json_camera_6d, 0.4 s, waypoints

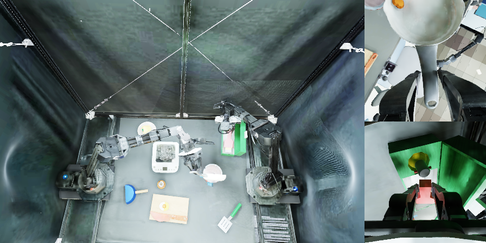R 291 63 1318, 21 79 58, 93 3 -37, 22. L 73 243 1015, 44 90 5, 54 -22 -81, 23. Camera 1263, 3 -43 -90
{"right": {"position": [0.291, 0.063, 1.318], "rotation": [0.305, -0.618, 0.725, 0.929, 0.026, -0.369], "gripper": 0.022}, "left": {"position": [0.073, 0.243, 1.015], "rotation": [0.718, -0.384, 0.580, 0.537, -0.224, -0.813], "gripper": 0.023}}

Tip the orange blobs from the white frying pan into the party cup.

{"right": {"position": [0.290, 0.063, 1.318], "rotation": [0.303, -0.619, 0.725, 0.930, 0.024, -0.368], "gripper": 0.000}, "left": {"position": [0.079, 0.208, 1.033], "rotation": [0.713, -0.171, 0.680, 0.532, -0.500, -0.683], "gripper": 0.000}}
